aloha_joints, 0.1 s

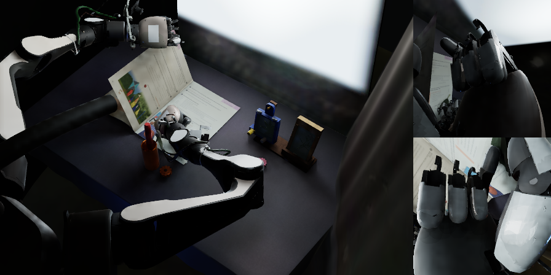R joints -30 -103 79 -115 -16 7, 446 86 17, 5 -4 -100, -49 -87 1, 16, tips 22 89 73, 24 49 78, 9 71 10, 26 66 -2, 39 65 -17. L joints 39 -72 124 52 -65 55, 648 297 181, 40 -11 -91, 43 -85 30, 28, tips 37 -91 76, 35 -32 80, 25 -66 19, 40 -65 2, 52 -63 -12. Camera -208 -462 1119, 51 36 -79, 58 -82 0
[0.674, -1.258, 2.170, 0.906, -1.127, 0.963, 0.29, 0.037, -0.091, 0.076, 0.035, -0.032, 0.080, 0.025, -0.066, 0.019, 0.040, -0.065, 0.002, 0.052, -0.063, -0.012, -0.523, -1.790, 1.375, -2.010, -0.280, 0.129, 0.17, 0.022, 0.089, 0.073, 0.024, 0.049, 0.078, 0.009, 0.071, 0.010, 0.026, 0.066, -0.002, 0.039, 0.065, -0.017]

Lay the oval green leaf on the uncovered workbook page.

[0.674, -1.258, 2.170, 0.906, -1.127, 0.963, 0.26, 0.037, -0.091, 0.076, 0.035, -0.032, 0.081, 0.025, -0.066, 0.019, 0.040, -0.065, 0.002, 0.052, -0.063, -0.012, -0.517, -1.787, 1.372, -2.000, -0.280, 0.123, 0.32, 0.022, 0.091, 0.073, 0.024, 0.048, 0.079, 0.009, 0.071, 0.010, 0.026, 0.066, -0.002, 0.039, 0.065, -0.017]
